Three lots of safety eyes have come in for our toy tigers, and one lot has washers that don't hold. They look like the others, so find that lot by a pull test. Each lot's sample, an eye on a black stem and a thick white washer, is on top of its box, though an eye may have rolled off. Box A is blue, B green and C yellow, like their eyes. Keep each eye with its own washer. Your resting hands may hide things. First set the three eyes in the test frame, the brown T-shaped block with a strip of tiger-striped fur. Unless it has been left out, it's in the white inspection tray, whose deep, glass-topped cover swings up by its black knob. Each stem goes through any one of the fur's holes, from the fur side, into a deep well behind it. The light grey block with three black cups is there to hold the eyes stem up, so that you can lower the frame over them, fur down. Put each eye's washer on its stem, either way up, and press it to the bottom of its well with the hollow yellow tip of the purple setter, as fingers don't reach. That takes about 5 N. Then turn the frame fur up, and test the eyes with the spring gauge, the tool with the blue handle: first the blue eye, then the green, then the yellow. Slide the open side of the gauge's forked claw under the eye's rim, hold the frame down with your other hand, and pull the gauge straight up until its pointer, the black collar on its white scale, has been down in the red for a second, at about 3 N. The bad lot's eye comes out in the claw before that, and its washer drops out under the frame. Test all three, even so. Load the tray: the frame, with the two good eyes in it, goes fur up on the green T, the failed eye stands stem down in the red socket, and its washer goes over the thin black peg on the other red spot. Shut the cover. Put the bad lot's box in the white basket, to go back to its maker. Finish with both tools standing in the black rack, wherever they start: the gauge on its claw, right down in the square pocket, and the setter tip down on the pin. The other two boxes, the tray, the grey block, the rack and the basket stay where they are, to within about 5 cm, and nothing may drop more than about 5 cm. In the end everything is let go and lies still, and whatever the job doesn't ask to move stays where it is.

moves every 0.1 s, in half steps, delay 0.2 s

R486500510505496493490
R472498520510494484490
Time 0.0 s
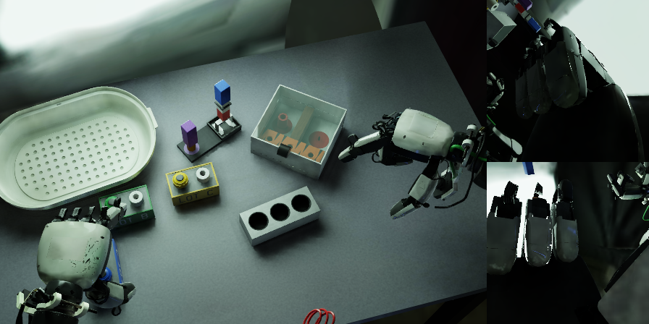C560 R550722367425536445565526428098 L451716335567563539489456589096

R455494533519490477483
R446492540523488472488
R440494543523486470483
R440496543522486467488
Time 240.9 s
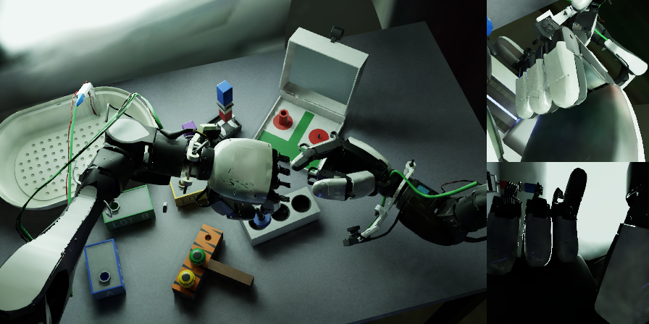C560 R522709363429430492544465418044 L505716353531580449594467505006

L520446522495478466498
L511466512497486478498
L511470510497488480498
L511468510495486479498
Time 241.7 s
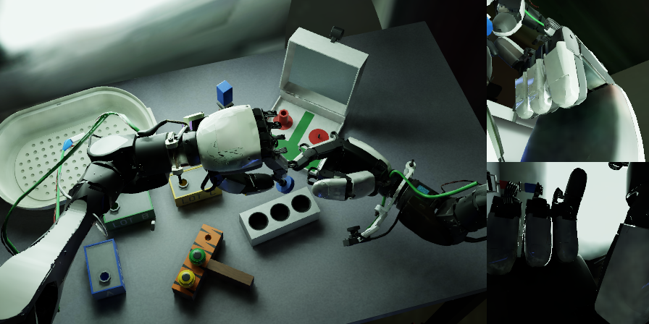C560 R522709363429430492544465418044 L511702359565562456575440526006

L506482506498492489498
L504484506498494489498
L503484503499494491498
L505484504499494491498
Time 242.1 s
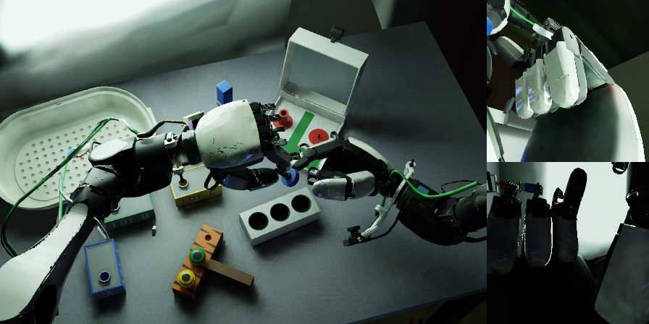C560 R522709363429430492544465418044 L512699360571557458570435530006

L505484504497494490498
L503490503498496493498
L499496502
hold
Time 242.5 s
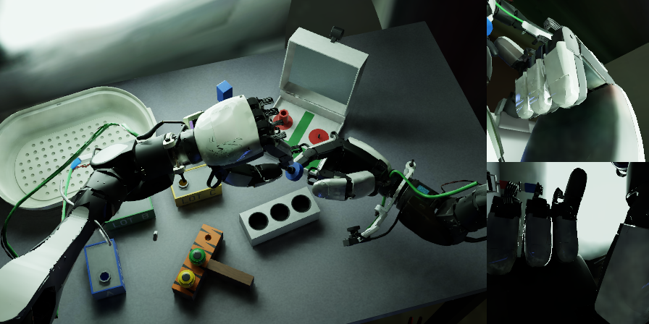C560 R522709363429430492544465418044 L513696361575553460565432532006

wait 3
R498496499497500501500
R494492498
R487484500
R479476499
R477472498
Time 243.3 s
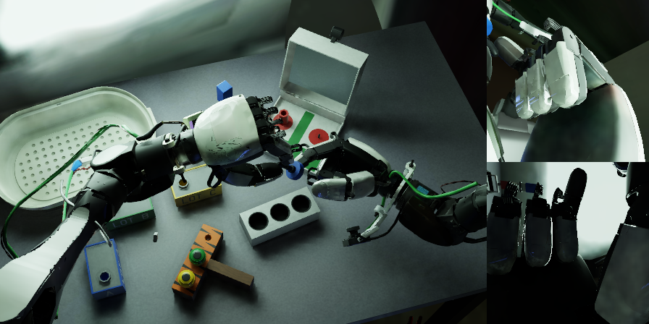C560 R521708362429430493544464418044 L513696361575552460565431533006

R479472499
R487482500
R495490502
hold
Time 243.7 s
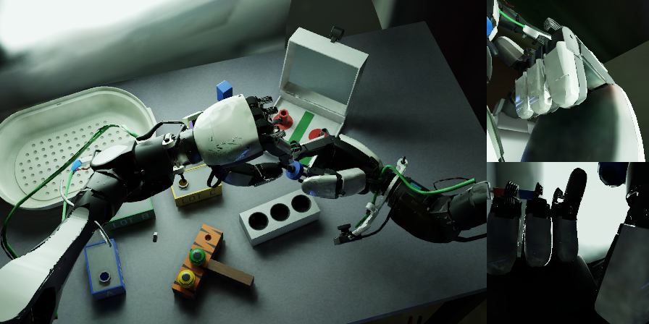C560 R517704362430429493545464418044 L513696361575552460565431533006

hold
hold
R500498500500500500463
R500498500500500500463
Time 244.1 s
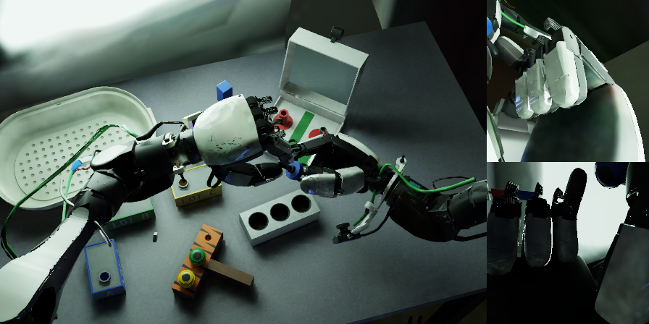C560 R517704362430429493545464418044 L513696361575552460565431533006

R500500500500500500474
R499500502500500500490
R500500500500500500491
R500500500498500499491
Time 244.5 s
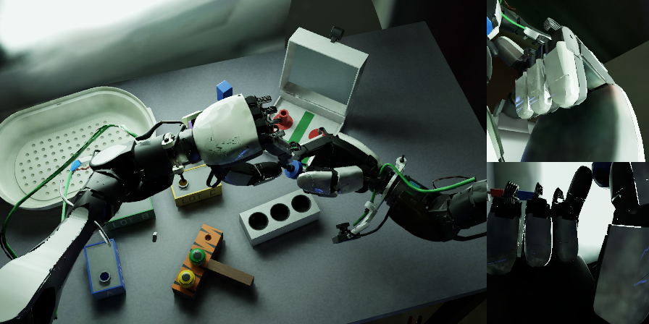C560 R517703362430429493545464418023 L513696361575553461565431533006

hold
hold
hold
hold
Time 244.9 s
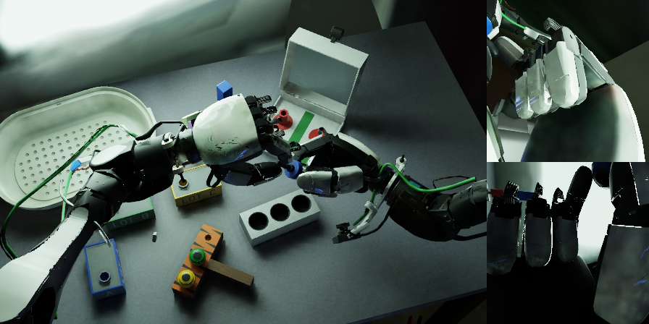C560 R517703362430429493545464418022 L513696361575552460565431533006

R500502500500500500520
R500502500500500500520
R500500500500500500513
R501498498502500501509
R501500498500500500506
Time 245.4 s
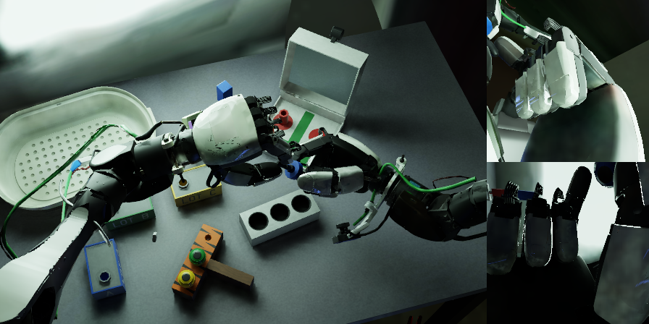C560 R517704362429429493544463418030 L513696361575552460565431533006

R500500500500500500505
R498500499500500500505
R500500500500500500505
R496496499
R492492499
R492492499
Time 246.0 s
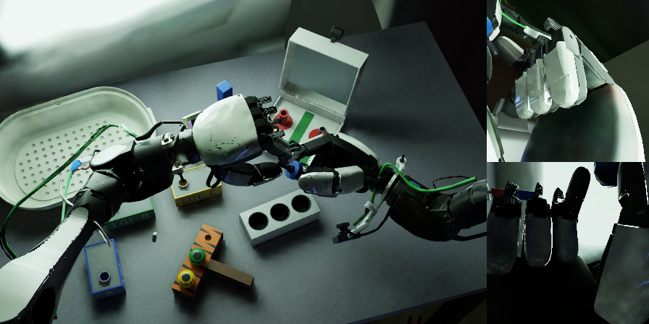C560 R517704362429430493544463418033 L513696361575552460565431533006

R497494501
R500498500
hold
hold
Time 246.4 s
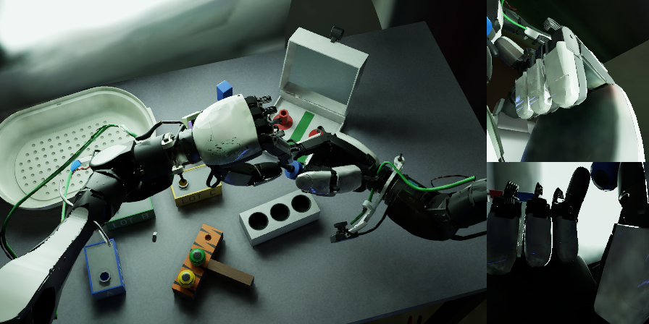C560 R516703362429429493544463418033 L513696361575552460565431533006

R500500500500500500475
R500500500500500500475
R500500500500500500482
R500500500500500500487
R500500500502500501487
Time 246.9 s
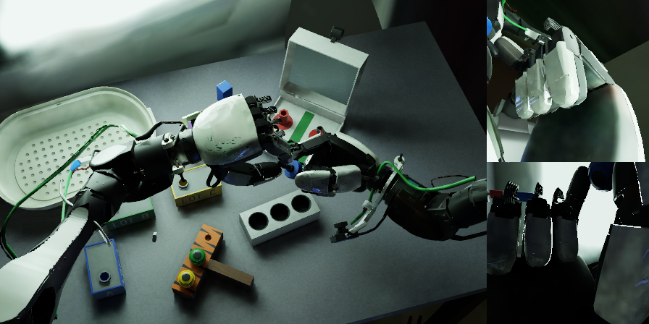C560 R516703362429429493544463418026 L513696361575553460565432533006

R500500500500500500487
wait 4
L501500498500500500521
L500500500500500500521
L501500498500500500517
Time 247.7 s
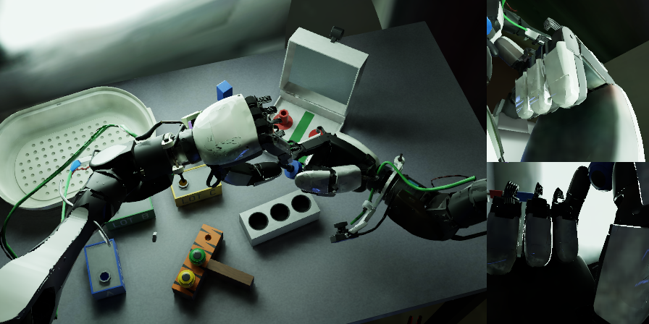C560 R516703362429429493544463418026 L513696361575553460565432533006

L499500502499500502510
L499500502499500502507
L499500502500498500506
L499500502500498500505
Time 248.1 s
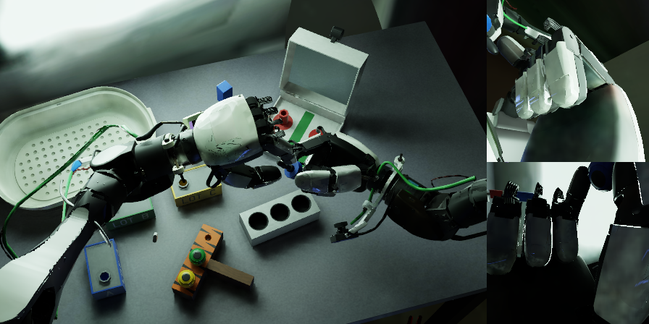C560 R516703362429429493544463418026 L513696361575552459565431533015

L500500500500500500505
R500502506508496494490 L485488499500500500505
R500506513515494488490 L473474497500500500505
R501508522525492483490 L456468493507500505506
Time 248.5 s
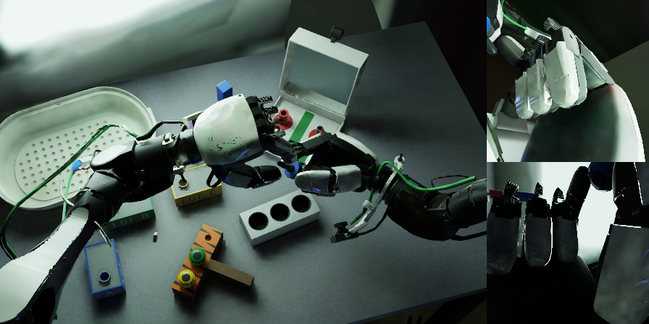C560 R516703362429430492545463418026 L513696361575552459565432533016

R503508529531490479490 L445468489513500507506
R502508530532488475490 L449500478523504512509
R503508533532490475490 L455530471532506518508
R503510535532490475490 L461548465533508522511
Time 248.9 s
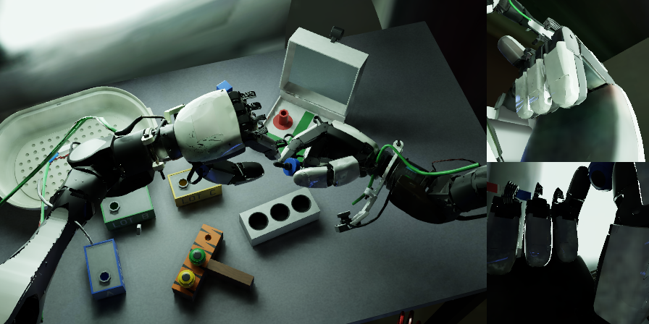C560 R516705365421443475546472416026 L504691359573558464568432527018

R503512535532490475490 L466550463533508522509
R503512535532490475490 L468546463533508520511
R503512533532492475490 L465546462533508520510
R501512534532492475490 L464546464533508520512
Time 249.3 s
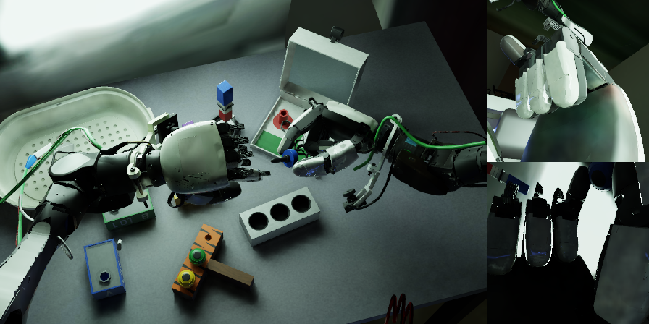C560 R516707371416464459549483415026 L498700354562576478578438507024

R501510534530492475490 L464548464531508521510
R502512537530492475490 L466548465531508521511
R503512535530492475490 L466548463531508521510
R502514537532492475490 L466548463531508520511
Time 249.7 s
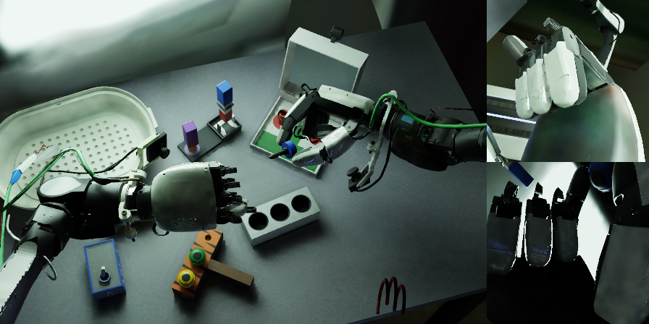C560 R516710377415489449552492415026 L492709348549587496586451489032

R500514536532492475490 L465548462531508520510
R500514536531494473490 L465548462531506521512
R499514534529494472490 L466548463531506521510
R499514534528492474490 L466548465531506521511
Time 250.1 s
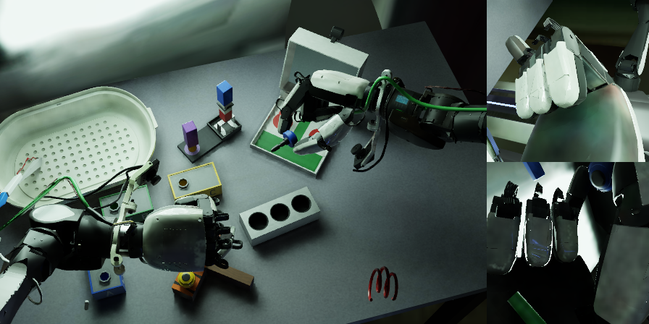C560 R517713385418516445555502417026 L485718342538591515591467474039

R499514534528492474490 L464550464531506521509
R497516533531494473490 L464550464531506521511
R495516532529494472490 L466552465530506523510
R494514530526494473490 L474554472521504518510
